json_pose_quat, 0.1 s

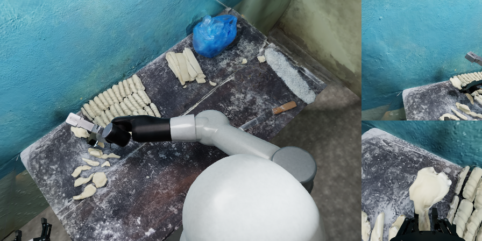R 622 151 69, 62 34 -71, 48 -88 0, 23. L 395 432 249, 93 -25 -28, -26 -97 0, 69. Camera 133 59 1021, 27 -24 -93, -66 -75 0
{"right": {"position": [0.622, 0.151, 0.069], "rotation": [0.097, -0.895, -0.228, -0.371], "gripper": 0.023}, "left": {"position": [0.395, 0.432, 0.249], "rotation": [0.078, 0.794, -0.104, 0.594], "gripper": 0.069}}

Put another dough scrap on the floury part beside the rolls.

{"right": {"position": [0.619, 0.158, 0.032], "rotation": [0.095, -0.896, -0.231, -0.368], "gripper": 0.021}}
